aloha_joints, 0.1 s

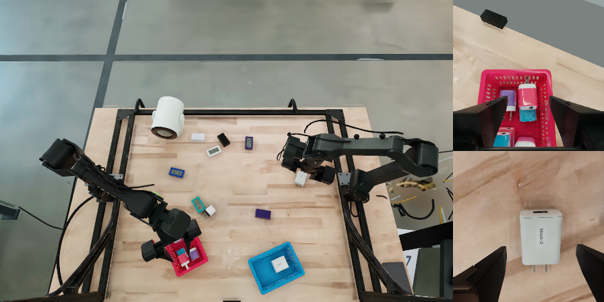R joints -20 78 42 -55 0 93, 66 -275 53, 0 0 -100, -40 -92 1, 54. L joints -27 88 48 -17 22 -151, -225 170 89, -56 -28 -78, -45 89 0, 53. Camera -292 21 1027, 43 0 -91, 0 -100 0
[-0.476, 1.535, 0.832, -0.292, 0.379, -2.635, 0.67, -0.355, 1.360, 0.736, -0.958, -0.005, 1.628, 0.67]

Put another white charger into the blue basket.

[-0.476, 1.535, 0.832, -0.292, 0.379, -2.635, 0.68, -0.353, 1.361, 0.716, -0.930, -0.007, 1.629, 0.79]
